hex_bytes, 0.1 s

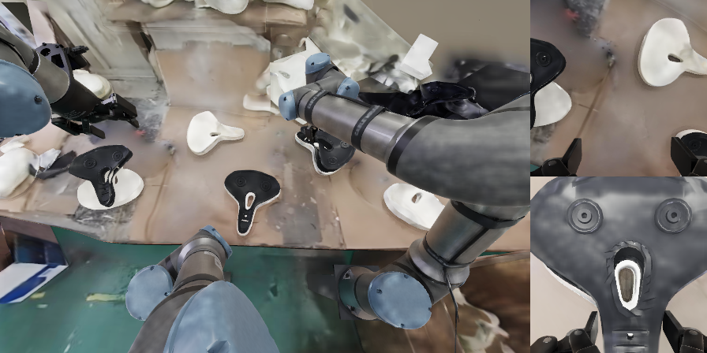R 227 645 534, 22 97 -11, -64 5 -77, 67. L -383 381 334, 0 97 25, 94 -9 32, 87. Camera 759, 0 89 46, 100 0 0

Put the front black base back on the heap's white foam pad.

9417858187BC7E7908B0A800800800800800800000
